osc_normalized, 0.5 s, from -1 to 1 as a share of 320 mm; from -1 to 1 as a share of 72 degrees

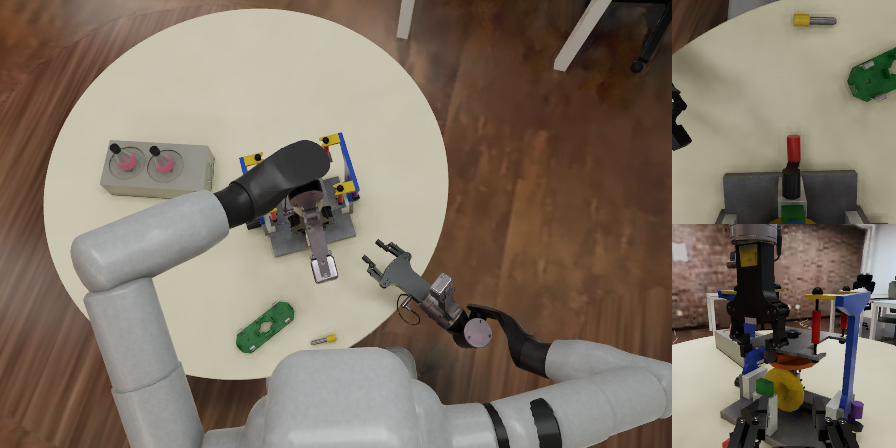R 350 -102 145, 72 68 12, 69 -73 0, 37. L 419 22 158, -1 -1 -100, -16 99 -1, 36. Camera 63 -4 1176, 33 -2 -94, -11 -99 -2

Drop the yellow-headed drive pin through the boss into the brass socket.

[0.000, 0.000, 0.000, 0.000, 0.000, 0.000, -0.06, 0.079, -0.011, 0.476, -0.396, 0.114, 0.201, -0.04]
